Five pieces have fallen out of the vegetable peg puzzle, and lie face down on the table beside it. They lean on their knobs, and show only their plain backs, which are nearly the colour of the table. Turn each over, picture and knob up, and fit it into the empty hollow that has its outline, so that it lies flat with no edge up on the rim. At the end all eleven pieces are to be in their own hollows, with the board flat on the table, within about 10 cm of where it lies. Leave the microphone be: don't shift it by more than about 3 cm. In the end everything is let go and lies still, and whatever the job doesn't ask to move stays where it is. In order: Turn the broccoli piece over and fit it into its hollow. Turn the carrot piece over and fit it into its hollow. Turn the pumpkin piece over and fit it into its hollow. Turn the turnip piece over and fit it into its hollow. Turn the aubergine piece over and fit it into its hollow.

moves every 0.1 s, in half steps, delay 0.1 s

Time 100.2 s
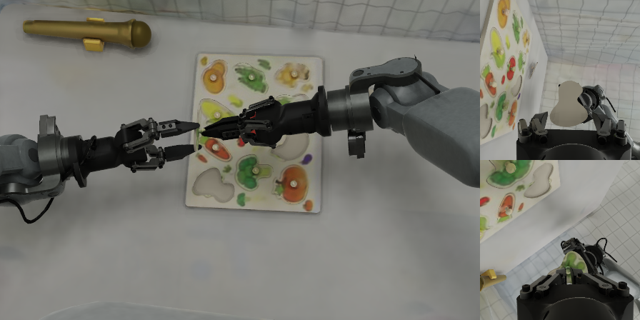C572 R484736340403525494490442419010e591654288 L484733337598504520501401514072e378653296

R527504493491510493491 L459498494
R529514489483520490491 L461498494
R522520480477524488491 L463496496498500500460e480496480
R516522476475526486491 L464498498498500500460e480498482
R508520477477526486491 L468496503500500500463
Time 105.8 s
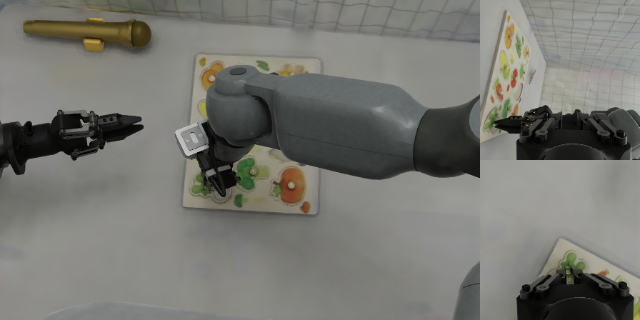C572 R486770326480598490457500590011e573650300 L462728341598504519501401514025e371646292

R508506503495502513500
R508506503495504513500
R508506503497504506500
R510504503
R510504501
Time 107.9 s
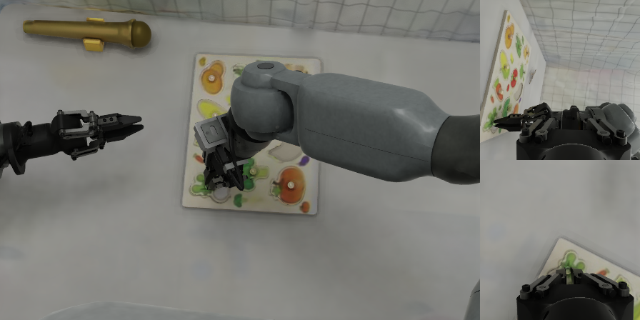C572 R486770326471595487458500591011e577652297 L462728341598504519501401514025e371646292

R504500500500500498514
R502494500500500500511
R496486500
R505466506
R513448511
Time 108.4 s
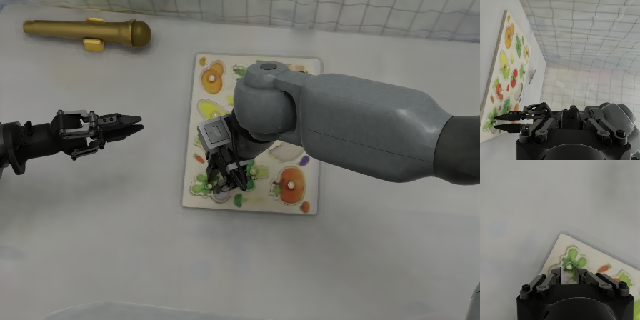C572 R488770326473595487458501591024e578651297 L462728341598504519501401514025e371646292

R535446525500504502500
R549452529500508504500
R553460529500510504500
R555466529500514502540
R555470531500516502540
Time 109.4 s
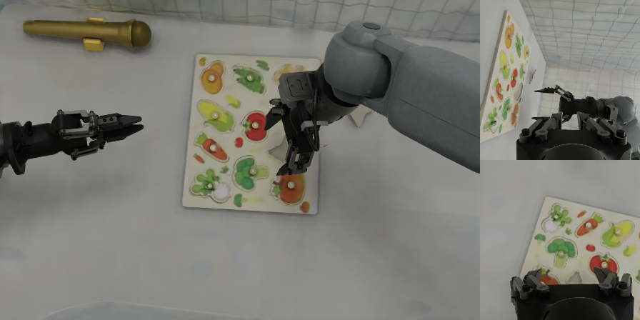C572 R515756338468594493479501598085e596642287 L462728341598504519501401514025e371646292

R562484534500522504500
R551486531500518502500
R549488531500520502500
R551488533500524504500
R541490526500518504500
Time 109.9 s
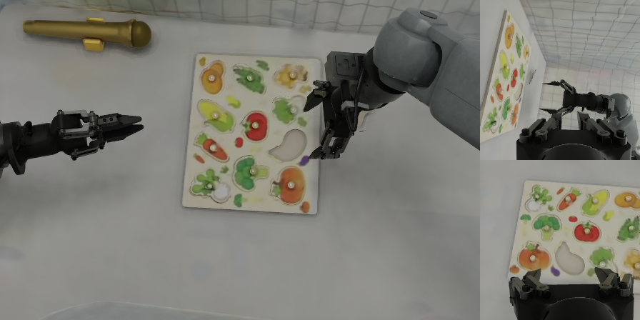C572 R529755346466594498497501600086e602640281 L462728341598504519501401514025e371646292

R538494522500518504500
R541494526498524504500
R551496533498528502500
R549496533500528504500
R541496528500528504500
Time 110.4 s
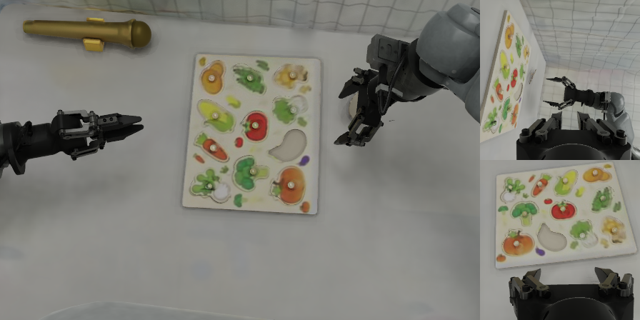C572 R542755352465594504518503598086e606641277 L462728341598504519501401514025e371646292

R541500524500530504500
R533500525500528504500
R530502523500528504500e505494493
R526502524500528504500e504494496
R528504519498526502500
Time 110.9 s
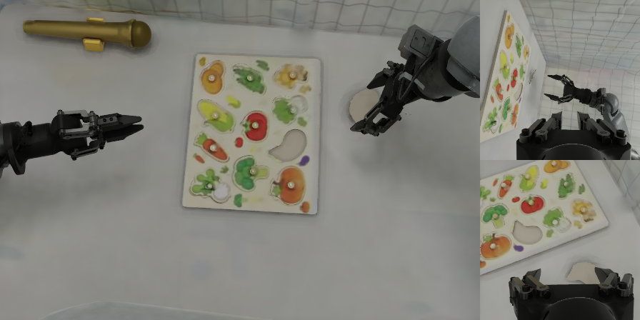C572 R552756357464593513542504590086e609642273 L462728341598504519501401514025e371646292

R522504520498526504500
R518506518500528504500
R514508517500528504500
R505508514500524504500e500498500
R497504508500514504500e497490506
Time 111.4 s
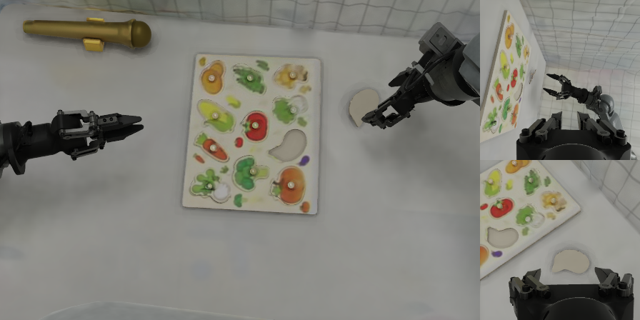C572 R559759361467592520564506577086e611644270 L462728341598504519501401514025e371646292

R495502509500510502500
R489502513500512502500
R489504509500512504500
R485500508500506504500
R485502508e492484517
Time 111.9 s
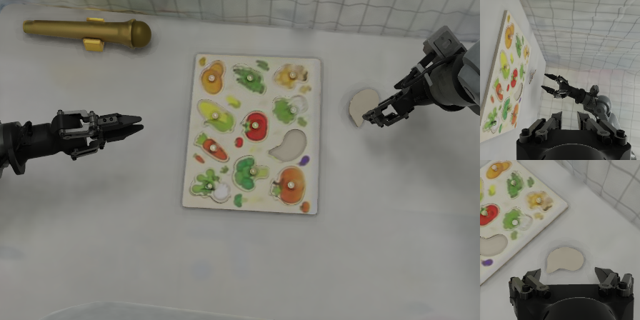C572 R560762363469592523572507569086e611644270 L462728341598504519501401514025e371646292

R487504509502502502500e490480521
R487504511
R483498510
R481494510
R481492508
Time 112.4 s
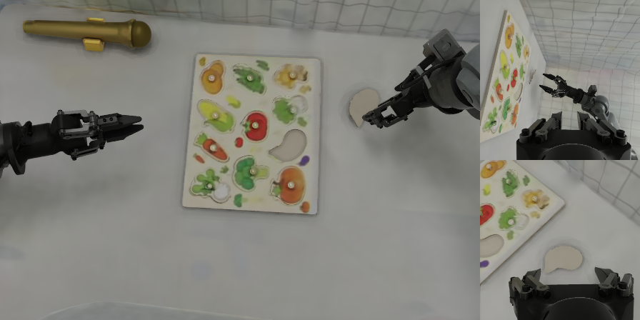C572 R561764363469592524574507567086e610642272 L462728341598504519501401514025e371646292

R481492508
R486494505
R490496503
R494496501
R494498501
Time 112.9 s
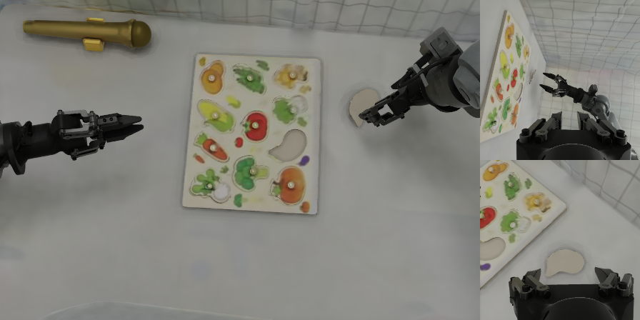C572 R559763364469592525573507568086e609642273 L462728341598504519501401514025e371646292

hold
hold
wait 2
R494512505500502500500
R491524507500504500500
R492522503
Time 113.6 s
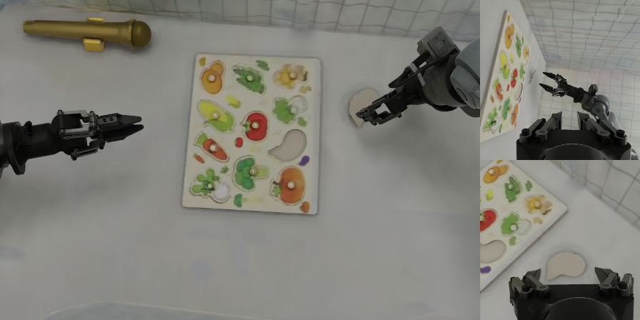C572 R558764364469592525574507567086e609643273 L462728341598504519501401514025e371646292

R494522503e488498517
R497520506500504500500e486494519
R500518504
R500514504
R500514504500502498500
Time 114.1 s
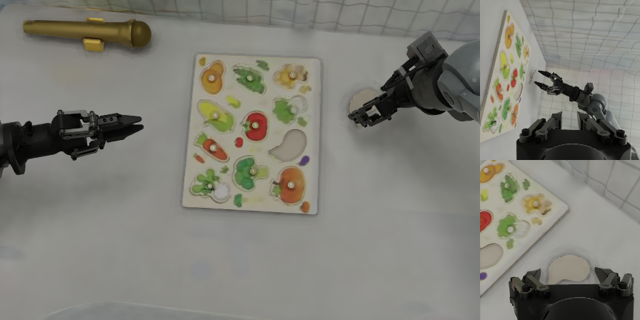C572 R556768365469591526575507566086e606644277 L462728341598504519501401514025e371646292

R500516502
R500512500
R502510502e491490513
R502512504e489488515
R504510504
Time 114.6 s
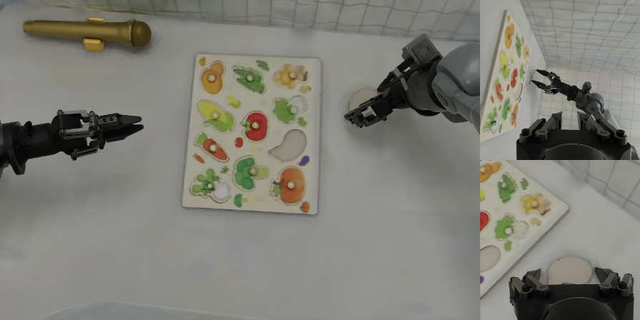C572 R555771366469591526576508565086e604644279 L462728341598504519501401514025e371646292

R504504504500502500460
R504502502500502500460
R508502499500502500460
R508502499500500498460
R506502499500500498460
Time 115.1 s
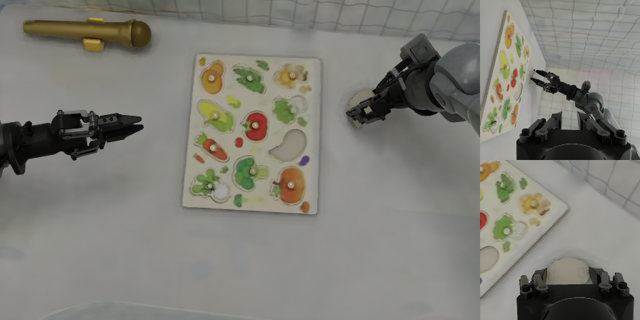C572 R554772367469591526576507565066e603644280 L462728341598504519501401514025e371646292

R506502499500500498460
R506502499
R506502499
R506502497
R504502498
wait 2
R491478495 L507506493
R483456492500500502490 L517510488
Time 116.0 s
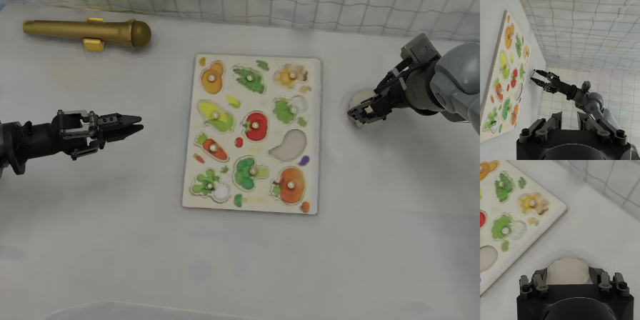C572 R555771366470592526576507565066e604643280 L463728341598504520501401514025e371646292

R459440492503498510490 L521510488
R447438491505496514490 L520506494
R440442486506496516490e515466487 L516506496
R436448484506496518490e513468489 L516506496498500500500
R438454482506494518490 L516506496
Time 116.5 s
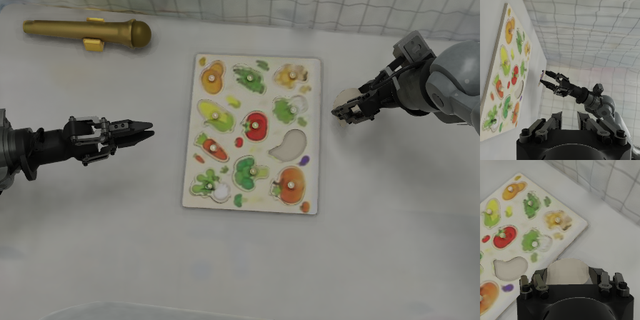C572 R544760362462589527573511567066e607638276 L467730339598504519501401514025e372648293

R436456480506494518490 L516502498
R456470486503496512490 L510502499
R453470489505496514490 L510502499
R440464486508494519490 L512504499
R438464482506494520490 L514502499498500500500
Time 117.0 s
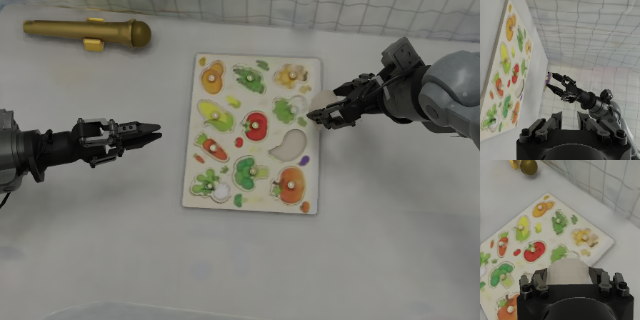C572 R532753358451582528568516571066e609636274 L470731338598505519502401515025e373648294

R438468480506494520490 L514502501
R432466481506492523490 L516502500
R448474481504494518490 L514500501
R450476483506494520490 L512502501
R438468482508492525490 L514502503498500500500
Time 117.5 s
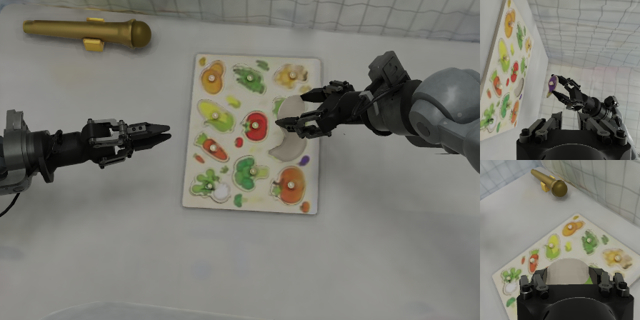C572 R518746353437572528561523576066e611637272 L473731338598505519502401516025e374649295

R437474476506490525490e498512500 L516502502
R442474480506492525490e496514502 L516500500
R444478481506490525490 L514500503
R444482479507490527490 L514502503
R448482485509490527490 L508502501
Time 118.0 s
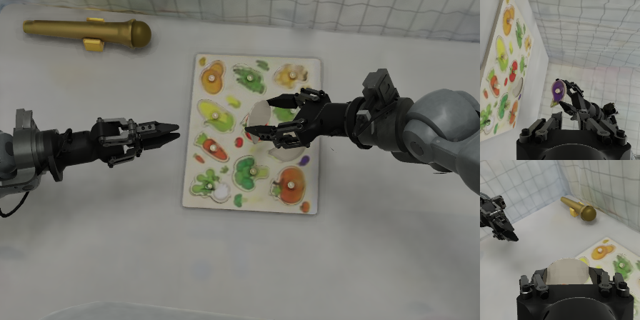C572 R504740348421555527549530582066e610642271 L477731339598505519502401517025e375649296

R452484485506490525490
R455484490506490525490
R457484492509490527490
R461486492508490525490
R463488490506490525490
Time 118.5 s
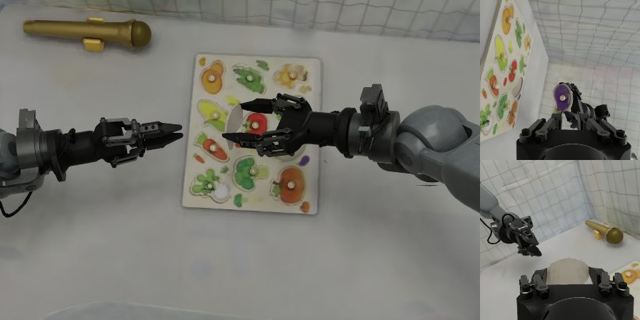C572 R494737344409534522534533588066e607650273 L477732339598505519502401517025e376650296

R465486493507490527490
R469490495506492525490
R478496498506496516490
R480494498505496514490
R480486498506494516490
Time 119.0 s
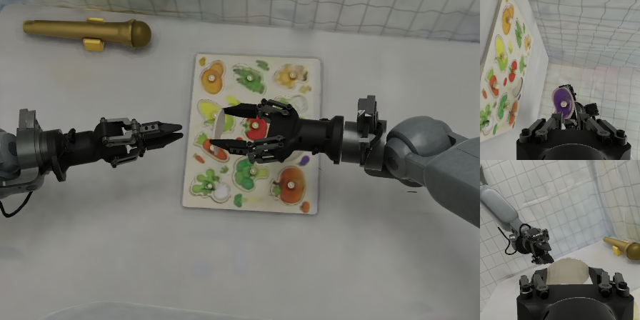C572 R489735342403516517522534592066e602659275 L477732339598505519502401517025e376650296

R480490500506494516490
R484492502503496512490
R486492501503496512490
R484488502505496514490
R482490502505496514490
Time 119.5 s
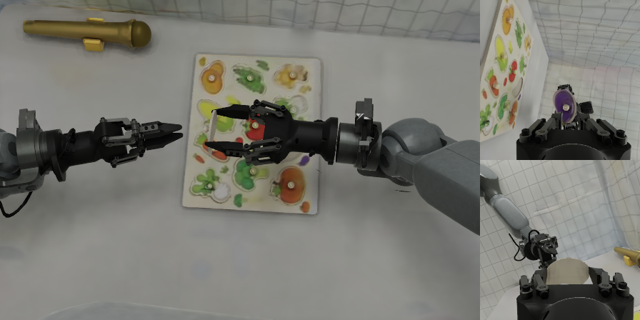C572 R487734341401505513514533593066e598665277 L477732339598505519502401517025e376650296

R484492500503498508490
R490492503e497516492
R494490503e501512492
R498490504
R502494504
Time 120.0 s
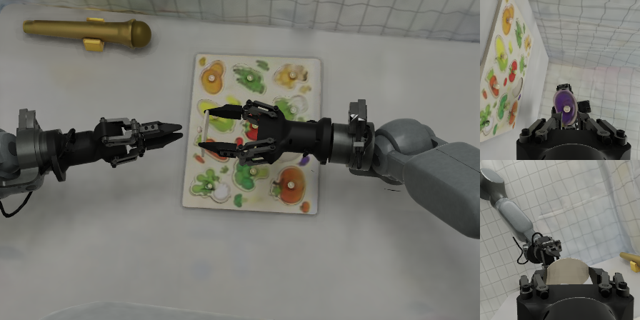C572 R484734341401501511511532594066e595669276 L477732339598505519502401517025e376650296

R502494504
R502494504
R500494502
hold
hold
hold
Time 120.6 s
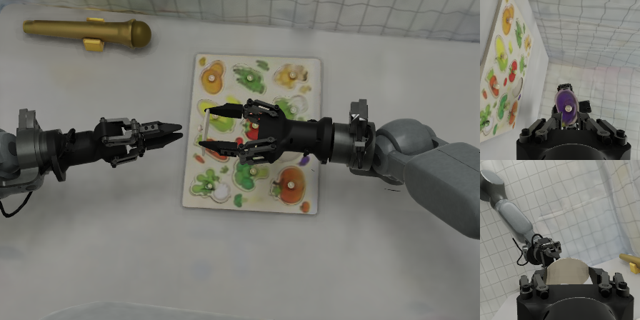C572 R484733341401501512511532594066e595669276 L477732339598505519502401517025e376650296

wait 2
L512500503
L525502506
L526500501
L522500500
L518502500
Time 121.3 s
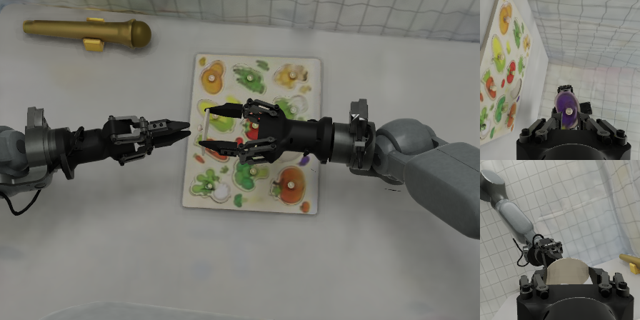C572 R484733341401500512511532594066e596669276 L481732340598505520502401516025e377651297

L520500500e500510496
L514500501e495510492
L510498501
L512500501
L514500501
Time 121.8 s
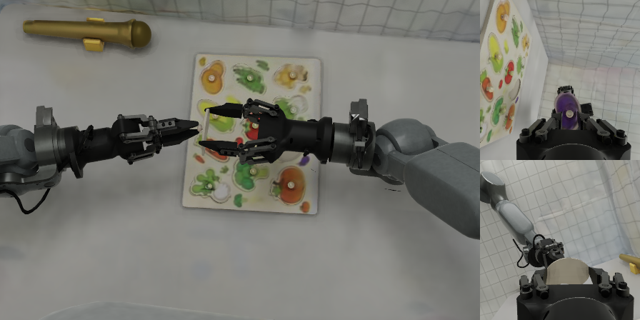C572 R484733341401500512512532594066e596669276 L484732340598505520502401517025e378652297

L512500499
L506500499500500500475
L504500498500500500475
L504498498500500500485
L504498498500500500491
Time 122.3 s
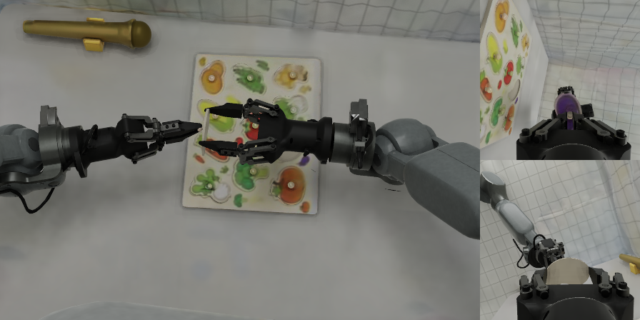C572 R484733341401500512512532594066e596669276 L485732341598505520502401516010e378653297

L502498498500500500491
L502498498500500500491
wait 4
R500500502500500500517
R500500502500500500517
R500500502500500500514
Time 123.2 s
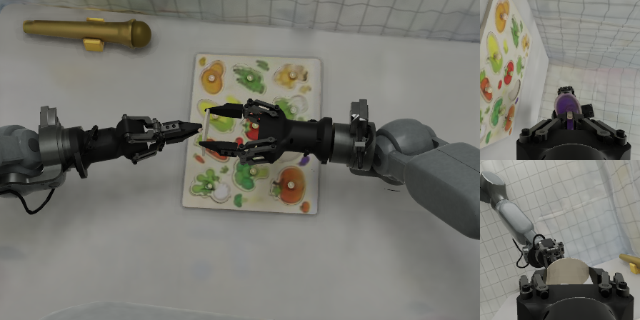C572 R484733341401500512512532594071e596669276 L486732340598506520502401517010e378653297

R498500498500500500505
L498502502
L498502502
hold
R502500498
R506500497
R526502495 L493494511500502504491
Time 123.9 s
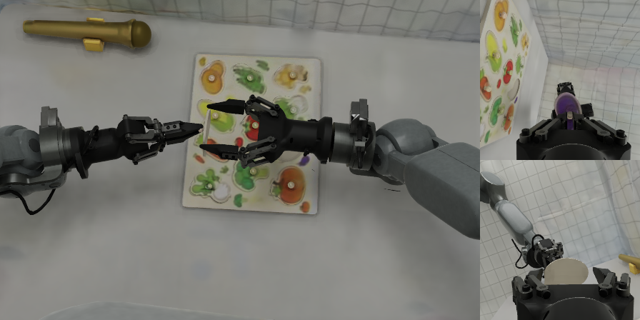C572 R484733341401500512512532594081e596669276 L486732340598505520502401517010e378652297

R546504496 L486488521503504508491
R568508497500504496500 L476500539510506515491
R580512496497506494500 L468522545512508523491
R566510494497504494500e533494467 L475522537510506519491e502490504
R564512492495506490500e537486462 L477524534510506519491e505490506
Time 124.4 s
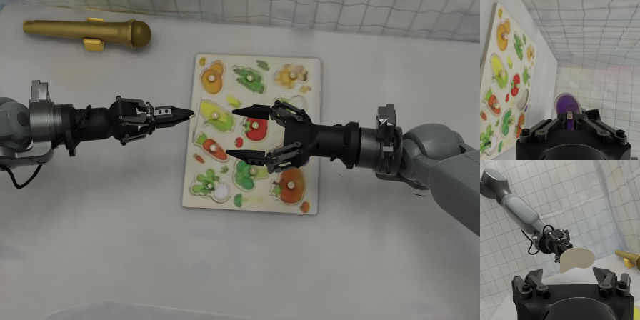C572 R496734339401503512513532594081e601667272 L481733347598516516514402510010e378648299

R569510491495508488500 L475532537512508525491
R562508492495508488500 L479526534510508521491
R564510494495510486500 L481524532510508521491
R569512487492510485500 L477538530513510529491
R553510491495506488500 L482522524510506519491
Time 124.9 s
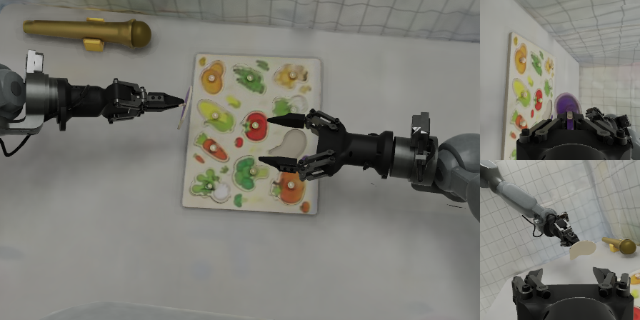C572 R509737337402513518521535591081e609662264 L476741355594534511534406499010e381645302

R552508493495508488500 L486520523510508519491
R553510491492510485500 L480536524513510529491
R567512487490510481500 L479534534517512532491
R567510489490510481500 L481532530517512532491
R560508492492512481500 L482534526517512532491
